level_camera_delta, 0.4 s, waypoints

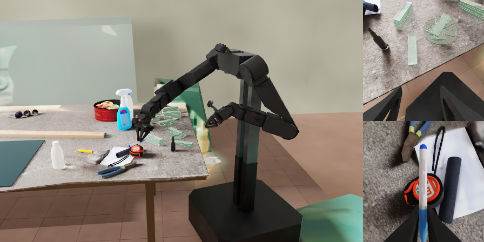R -227 723 1682, -26 85 -47, -87 1 50, 11. L 154 676 1792, -69 66 28, 38 0 92, 53. Camera 809, 0 34 94, 100 0 0

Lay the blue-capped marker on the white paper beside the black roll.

R410506534493520505489 L500500500500500500501
